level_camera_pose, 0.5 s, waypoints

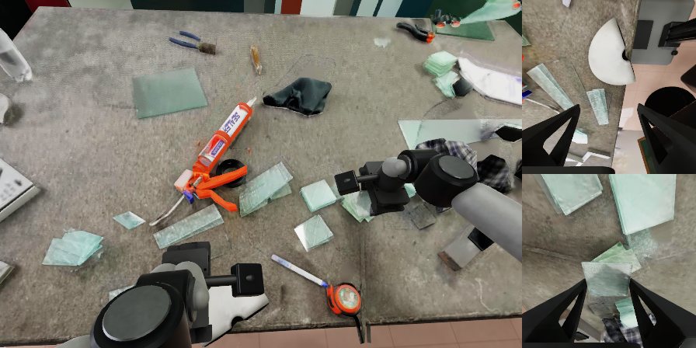R 289 550 286, 0 100 0, -9 0 100, 65. L -86 485 66, -1 100 1, 11 2 -99, 89. Camera 606, 4 84 54, 100 -5 0
R572637321500600500491500600065 L479621267499600501511502401089

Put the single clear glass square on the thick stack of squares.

R548637328499600500458500591025 L469632296500600500539499408074
